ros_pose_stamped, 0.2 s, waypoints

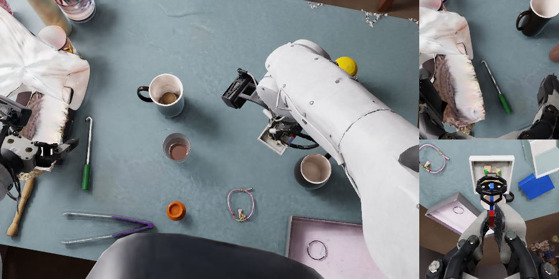R 433 -121 213, -3 -10 -99, 89 -46 2, 5. L 354 353 221, 78 -21 -59, -26 -97 1, 120. Camera 189 -6 1039, 23 4 -97, 17 -99 0
right_pose: {position: {x: 0.4328, y: -0.1212, z: 0.2127}, orientation: {x: 0.852, y: 0.520, z: -0.040, w: 0.036}}
right_gripper: {position: 0.0053}
left_pose: {position: {x: 0.3538, y: 0.3532, z: 0.2210}, orientation: {x: 0.884, y: -0.114, z: 0.450, w: 0.062}}
left_gripper: {position: 0.1202}

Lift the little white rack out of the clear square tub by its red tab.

right_pose: {position: {x: 0.4034, y: -0.1010, z: 0.2059}, orientation: {x: 0.892, y: 0.448, z: -0.043, w: 0.023}}
right_gripper: {position: 0.0000}
